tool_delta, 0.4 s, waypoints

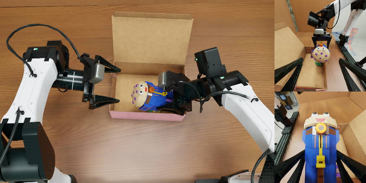R 75 736 255, -80 60 0, 6 8 100, 66. L -58 659 265, 96 26 -3, -2 -4 -100, 87. Camera 902, 0 94 35, 100 0 0

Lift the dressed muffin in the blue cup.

R529502486501513493459 L500500500500500500501
